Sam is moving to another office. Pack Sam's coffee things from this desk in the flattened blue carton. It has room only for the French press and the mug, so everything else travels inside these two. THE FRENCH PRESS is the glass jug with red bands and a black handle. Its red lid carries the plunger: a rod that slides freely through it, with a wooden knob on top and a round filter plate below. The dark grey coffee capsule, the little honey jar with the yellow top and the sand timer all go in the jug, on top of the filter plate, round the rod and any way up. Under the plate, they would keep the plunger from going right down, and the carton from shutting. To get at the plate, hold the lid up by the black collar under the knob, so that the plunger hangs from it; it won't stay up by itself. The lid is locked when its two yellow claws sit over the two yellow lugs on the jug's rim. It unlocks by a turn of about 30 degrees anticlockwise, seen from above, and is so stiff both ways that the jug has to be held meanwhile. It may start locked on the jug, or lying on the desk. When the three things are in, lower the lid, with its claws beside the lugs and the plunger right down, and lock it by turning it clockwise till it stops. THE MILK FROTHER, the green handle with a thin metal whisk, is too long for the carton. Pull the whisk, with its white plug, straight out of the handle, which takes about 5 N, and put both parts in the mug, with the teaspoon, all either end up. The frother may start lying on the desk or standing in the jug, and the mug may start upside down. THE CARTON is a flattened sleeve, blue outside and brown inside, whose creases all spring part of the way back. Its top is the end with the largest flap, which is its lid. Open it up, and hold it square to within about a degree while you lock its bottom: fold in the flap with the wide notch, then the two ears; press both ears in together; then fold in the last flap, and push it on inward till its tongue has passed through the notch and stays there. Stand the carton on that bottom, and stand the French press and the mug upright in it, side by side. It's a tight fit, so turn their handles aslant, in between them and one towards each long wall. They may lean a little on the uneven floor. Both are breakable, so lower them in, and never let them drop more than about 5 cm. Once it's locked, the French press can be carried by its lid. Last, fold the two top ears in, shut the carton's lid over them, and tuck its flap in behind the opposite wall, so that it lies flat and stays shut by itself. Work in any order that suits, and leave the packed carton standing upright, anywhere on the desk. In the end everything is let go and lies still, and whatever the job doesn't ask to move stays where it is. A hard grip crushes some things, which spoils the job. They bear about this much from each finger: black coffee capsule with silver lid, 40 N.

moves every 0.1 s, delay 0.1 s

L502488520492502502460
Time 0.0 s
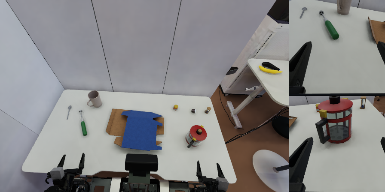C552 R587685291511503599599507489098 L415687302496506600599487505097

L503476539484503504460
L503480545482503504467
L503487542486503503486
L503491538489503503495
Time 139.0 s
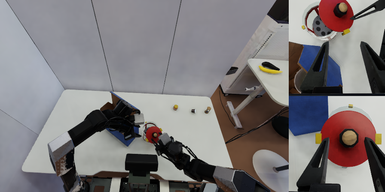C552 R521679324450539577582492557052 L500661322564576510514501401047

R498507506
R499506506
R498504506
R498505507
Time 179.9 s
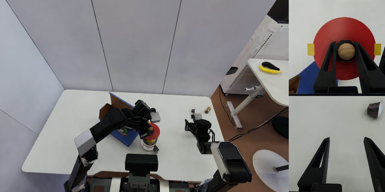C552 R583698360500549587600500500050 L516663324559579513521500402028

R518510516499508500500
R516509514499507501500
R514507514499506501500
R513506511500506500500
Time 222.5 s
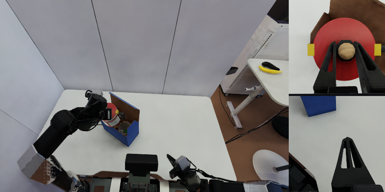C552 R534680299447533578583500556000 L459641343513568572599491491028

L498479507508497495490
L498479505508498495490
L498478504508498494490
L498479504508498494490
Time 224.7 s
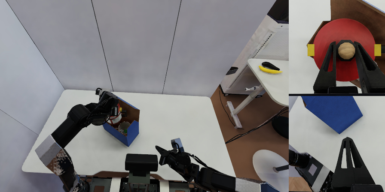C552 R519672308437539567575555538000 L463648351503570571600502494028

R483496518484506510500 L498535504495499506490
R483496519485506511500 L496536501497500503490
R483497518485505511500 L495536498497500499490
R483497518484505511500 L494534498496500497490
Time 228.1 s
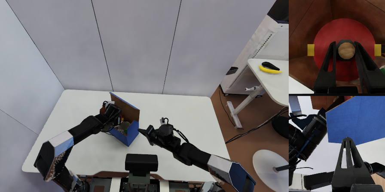C552 R498663325424538553531593478000 L461679353503576565600501494029

L500501500499500500508
hold
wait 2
L500491492
L500481484
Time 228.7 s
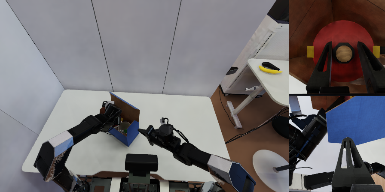C552 R498663325424538553531593478000 L461679352503577564600501495039

L502471479501500499461
L502467478502500499461
L502477486501501499476
L502477487
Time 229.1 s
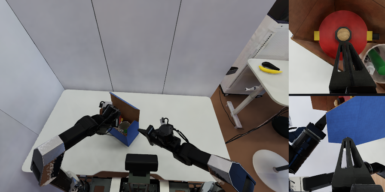C552 R498663325424538553531593478000 L460670345502577564600501495002

L501473483
L502475485
L491483494505508497500
L478489501508515496500
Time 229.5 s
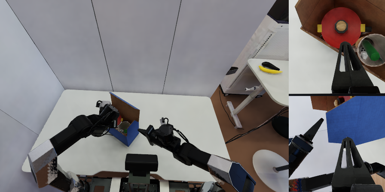C552 R498663325424538553531593478000 L461661340505576564600501491000

R489498507 L468490506509515495500
R478495514 L467492509509514496500
R471501517 L468495514509514496500
R470509518 L468497516508514496500
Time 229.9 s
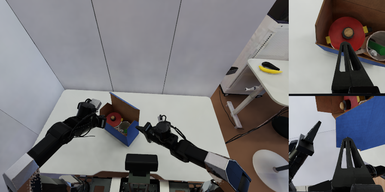C552 R493660329424536554530593479000 L452657343528568568593497464000

R473520515 L467501518508514496500
R476527512 L468504520507514497500
R483530507 L474512526507513497500
R489529503 L481519532507514497500
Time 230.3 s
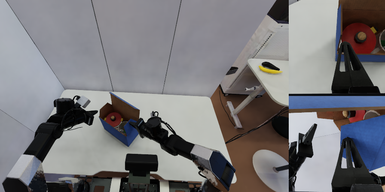C552 R485664336424536555529593479000 L442656349550557565580498441000

R494522500498500498500 L489517521503508498500
R497514498498500498500 L504513519501504499500
R498508497 L520506521504506499500
R499506497 L518506516502506499500
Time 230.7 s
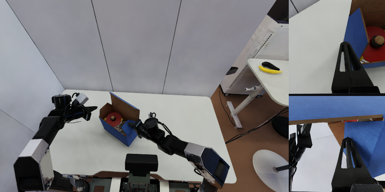C552 R483669337425536555529593479000 L441661359559551563573500431000

R507496491 L520506504
R516485485 L527501495
R516481486 L525498493
R517471486 L521506489
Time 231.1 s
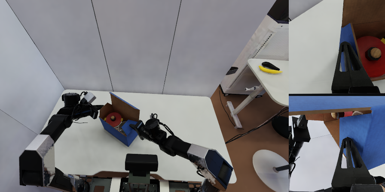C552 R487668334426540554532592476000 L449662361561551561571500429000

R520467485 L522515487
R517470487 L519515487
R512472495498501509527 L513517490
R510478501494502514527 L509520492
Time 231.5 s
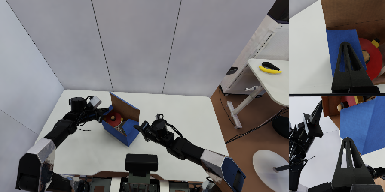C552 R492661329425539553530592475005 L455665357561550562570501429000

R511481506493503516518 L507517494
R512483507492504516500 L504510495
R511482508492504516500 L499495495495494502500
R510482508492504516500 L496485492492488504500
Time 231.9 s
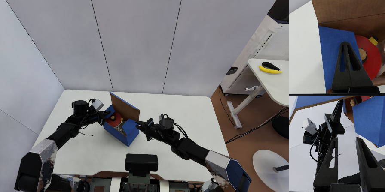C552 R495656330420531552512593464027 L457669356562549561570501428000

R511484508492504515500 L497476490493486505500
R511486507492503515500 L498472491494487505500
R512486507492504515500 L500476480495491504500
R512487508492504515500 L500481471497493503500
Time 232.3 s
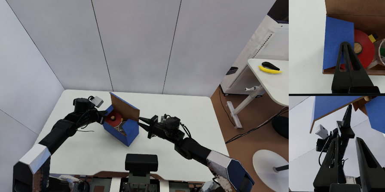C552 R498651333417519553488586450027 L454663352543563565584499446000

R511486507494503514500 L501488464499497501500
R510487506495503512500 L503493463
R509487505496503510500 L502498466
R506490503498502506500 L501501477
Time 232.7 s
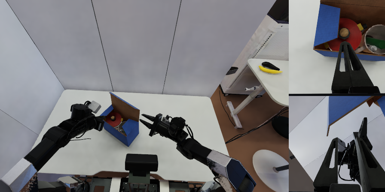C552 R501647335417509555470576442027 L454658339539564567586500450000

R505490502499501505500 L501501482
R505489502499501506500 L500502482
R505489502499501506500 L501502481
R504490501499501504500 L501500485
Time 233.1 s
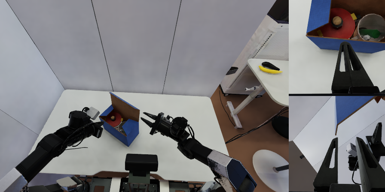C552 R503645336418505557464571440027 L453658332539564566586500450000

R503492501500501503500 L501501488
R503492501500501504500 L500502490
R503492501500501504500 L500502491
R503492501500501503500 L500501491
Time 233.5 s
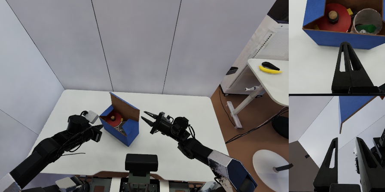C552 R503644337418503557460568439027 L453658328539564566586500449000

R503493501 L500501491
R503493500500501503500 L500501492
R503494500 L500502495
R502494499 L500502498
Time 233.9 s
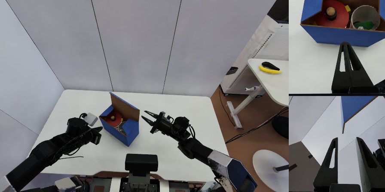C552 R504643337418502558458566438027 L453657325539564566586500449000

R502495499 L500502499
R502495499 L500502499
R502495499
R501496500
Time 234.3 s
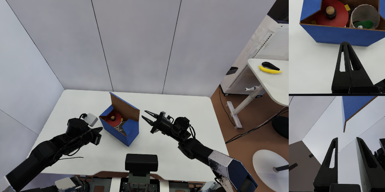C552 R504642337419501558457566439027 L453658325539564566586500449000

R501498500
hold
hold
hold
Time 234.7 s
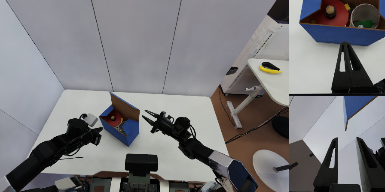C552 R504641337419500558457567439027 L453658325539564566586500449000

hold
R491500506
R484500510499500501500
R483503509
R483506508
R484505507
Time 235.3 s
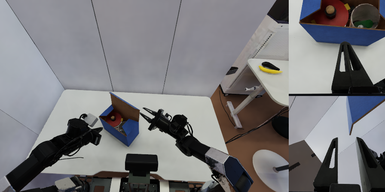C552 R501640340419499559455566440027 L453658325539564566586500449000

R485505506
R487506505
R489506504
R491505503
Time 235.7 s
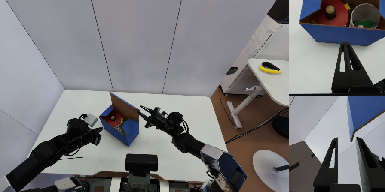C552 R497640343419499559455566440027 L453658325539564566586500449000

R491505502
R491504503
R491504503
R493504501
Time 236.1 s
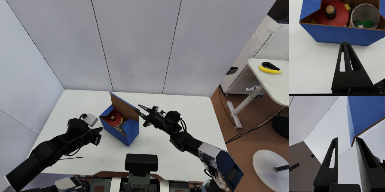C552 R495640345419499559455566440027 L453658325539564566586500449000

R495505500
R496504499499499499473
R497503499499499500473
R497502499499499500488
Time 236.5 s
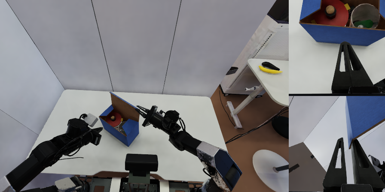C552 R495641345419500559455565439008 L453658325539564566586500449000

R497501499
R498500499
R498500499
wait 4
R497501496507500495499
R495502492514500491499
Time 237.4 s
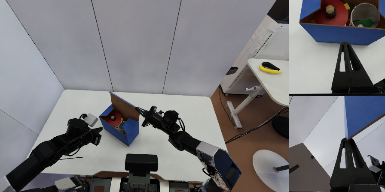C552 R494641345419500558457567439003 L453658325539564566586500449000

R494502491515501490499
R494501490515501490499
R494502489516500490499
R495503489516500489499
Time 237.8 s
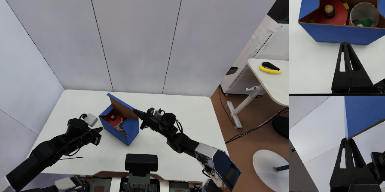C552 R491642341419500558469584456003 L453658325539564566586500449000

R495504490516500489499
R495504490515500490499
R495504490515501490499
R495504490516501490499
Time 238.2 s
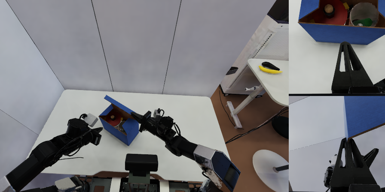C552 R488644338419501558484596477003 L453658325539564566586500449000

R495505490516500490499
R496505491516500490499
R496506491515500489499
R495506491515500490499
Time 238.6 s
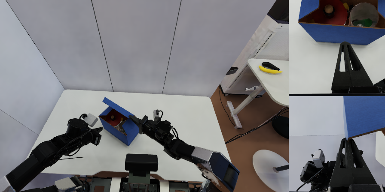C552 R486646335419501559500600499003 L453658325539564566586500449000

R495506491516500490499
R495506491516499490499
R496507492515499489499
R496508492516500489499
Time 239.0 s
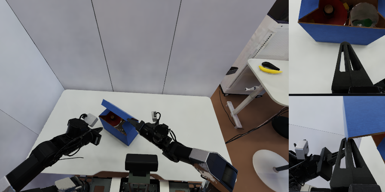C552 R484649332419501559517596522003 L453658325539564566586500449000

R496508492516500489499
R496508491515499490499
R496509492515499490499
R496509493516499489499
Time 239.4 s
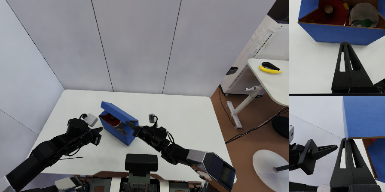C552 R483651330419501559532585542003 L453658325539564566586500449000

R496510493516500489499
R497510493515500489499
R497510493515499489499
R497511494515499489499
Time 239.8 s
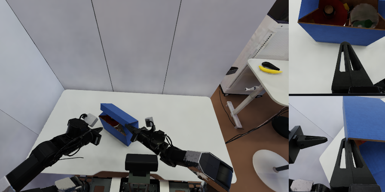C552 R481655328419501559545567560003 L453658325539564566586500449000

R497511495516500490499
R497511496516500489499
R497512496515500489499
R497513496515500489499
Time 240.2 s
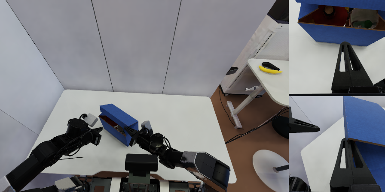C552 R480658326420500559554543573003 L453658325539564566586500449000

R497516495515499489499
R496519494515499489499
R497520495513500490499 L509502512
R497520496511500490499 L518504523
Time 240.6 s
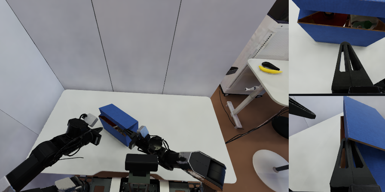C552 R479662325420499559558517579003 L454658325539564566586500449000

R498515497506499494499 L515505519
R499513498504500495499 L513504517
R499514499505500494499 L513501518
R499514499505500494499 L514503519
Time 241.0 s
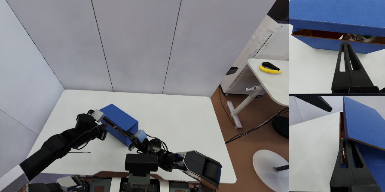C552 R479665324420498559559504580003 L459660332539565566586500449000

R500511499502500496499 L509503512
R500509500 L507503510
R500507500 L507504509
R500507500 L507506510
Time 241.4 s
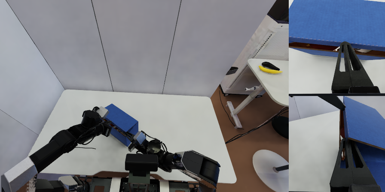C552 R479667324420498560560500580003 L462662336539565566586500449000

R500506499 L507507510
R500505498 L506508509
R499503497 L505507508
R498501496 L505508507
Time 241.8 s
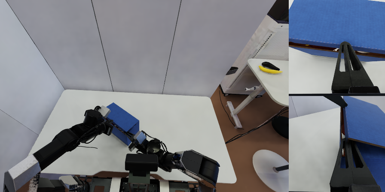C552 R479669325421500561561500579003 L464663338539564566586500449000

R498498496 L505509506
R498498496 L504509506
R498497496 L504507505
R498497496 L504507505
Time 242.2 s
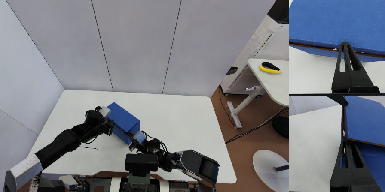C552 R479670325421502561561499579003 L464664338539564567586500449000

R498497496 L503507505
R498497496 L503507505
R498497496 L503507504
R498497496 L503507504
R498497496 L503507504
R498497496 L503507505
R498497496 L503507504
R498497496 L503507504
R498497496 L503507505
R498497496 L503507505
R498497496 L503507504
R499497498 L500499503498503502500
R500498500 L497492501498505502500
R501498500 L497493501499503501500
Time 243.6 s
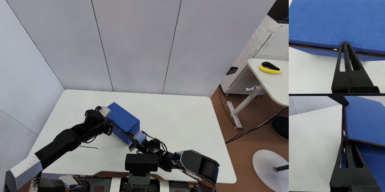C552 R479670325420502560560499580003 L464664338540565565585501447000

R502498502 L502495508
R504498507500503500498 L506498511500502500500
R505498507500503500498 L505499510
R505499507500503500498 L503502508
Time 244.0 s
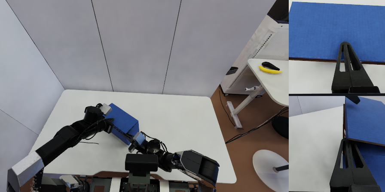C552 R478669323418501557557499582003 L465662340542565563583501445000

R505499508500504500498 L503504506
R505499508500504500498 L504504505
R504500506 L502507503
R502499504 L501508502
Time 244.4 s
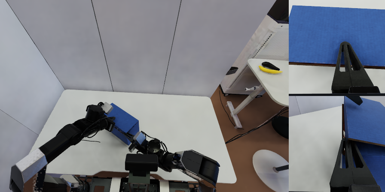C552 R479669324419501558558499581003 L466663342542565564583501445000

R501500502 L500509501
L500505501
L500504500
L499503499
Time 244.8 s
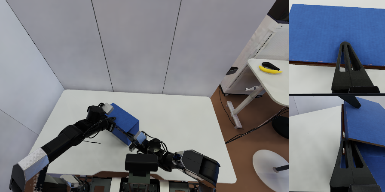C552 R479669325420501559559499580003 L467664343542564564583501445000

L499503499
L499503499
L499504499
L499503499
L499503499
L499503499
L499503500
L499503500
L500503499
L500502499
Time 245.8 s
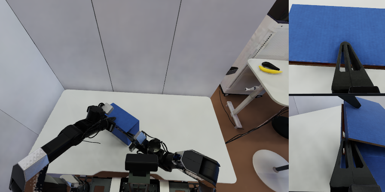C552 R479669325420502559559499580003 L466665343543564564583500444000

L500502500
L500502500
L500502499
L500502499
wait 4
R500499500500500500514
R500499500500500501506
hold
L501497501
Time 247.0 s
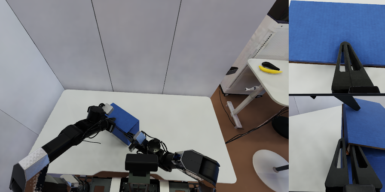C552 R479669325419501559559499581008 L466666342542565563583501444000

L501497501
L501498501
L501498501
L501499501
L501501501
R505500498
